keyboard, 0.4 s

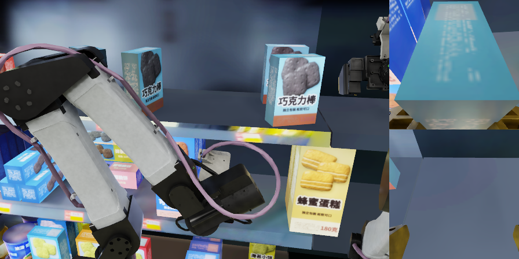R 360 168 624, 11 55 83, 99 0 -13, 94. L 40 392 592, 15 35 92, 98 5 -18, 34. Camera 487, 0 38 93, 100 0 0

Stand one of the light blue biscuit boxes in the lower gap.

L> x11
